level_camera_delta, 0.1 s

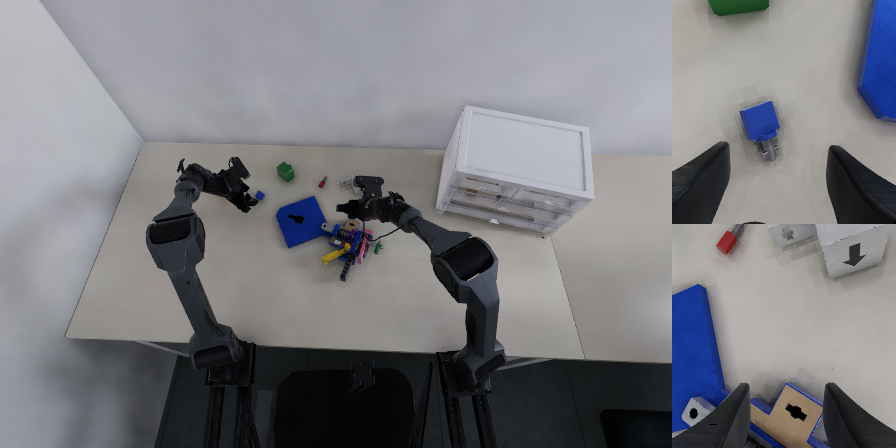R 51 909 515, -33 84 44, 94 31 10, 40. L -282 929 582, 43 85 29, 56 0 -83, 53. Camera 992, -1 89 46, 100 1 0

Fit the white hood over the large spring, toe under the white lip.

R505511527517494497509 L503494504502503498501
